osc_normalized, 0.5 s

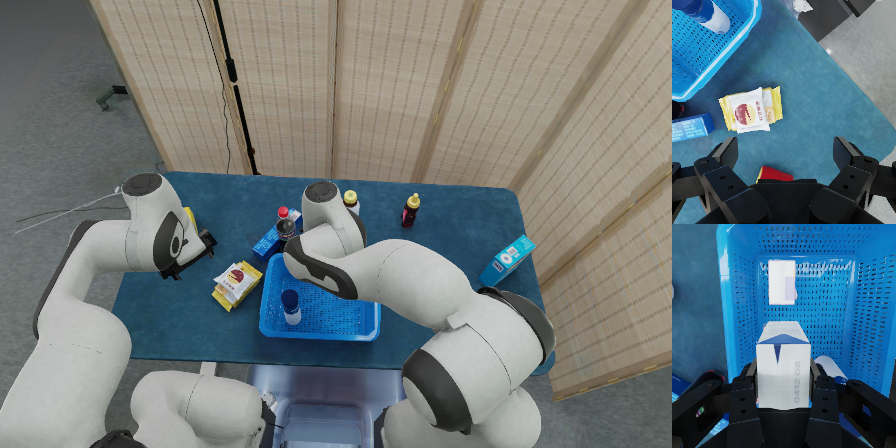R 395 29 222, 0 0 -100, -100 -1 0, 38. L 320 346 314, 0 -1 -100, -71 70 0, 85. Camera -109 -13 1206, 54 1 -84, 5 -100 2

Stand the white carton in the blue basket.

[0.002, -0.002, -0.450, 0.000, 0.000, 0.000, 1.00, 0.000, 0.000, 0.000, 0.000, 0.000, 0.000, -1.00]
